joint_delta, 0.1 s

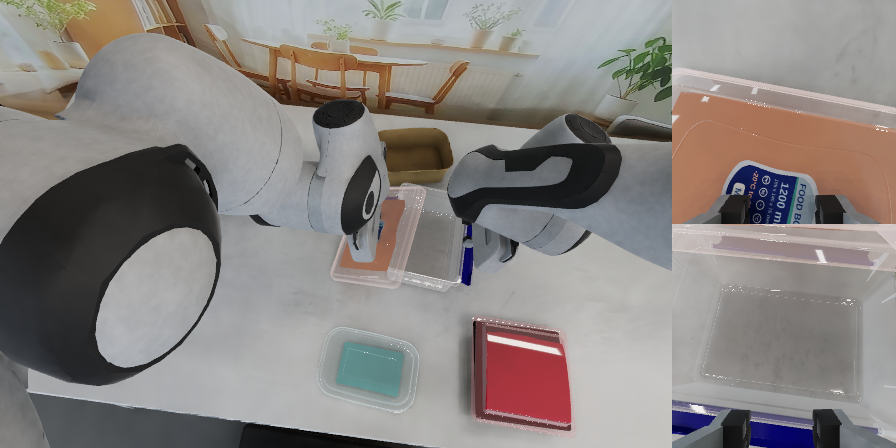R joints -24 27 25 -127 9 149 -57, 548 -184 86, -1 27 -96, 100 5 0, 33. L joints -4 30 -18 -122 -13 155 -53, 538 -14 74, -1 -26 -97, 100 1 -2, 34. Camera 137 2 768, 49 7 -87, 16 -99 1

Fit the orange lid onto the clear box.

R511495499493498508521502 L483506507511505509479501
